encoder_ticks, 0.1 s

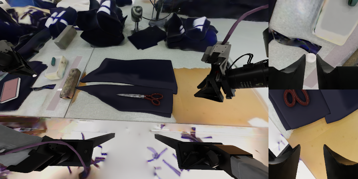R joints 1 69 64 -64 -27 -49, 240 -253 178, 31 47 -83, 82 -58 -2, 43. L joints 39 124 112 -57 4 6, 374 604 107, 32 17 -93, 54 -84 3, 19. Camera 104 1 451, 44 1 -90, 2 -100 -1
2056,2838,2776,1325,1735,1491,43,2492,3464,3322,1405,2091,2111,19

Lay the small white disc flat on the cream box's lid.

2056,2838,2776,1325,1735,1491,44,2432,3537,3471,1361,2043,2029,0
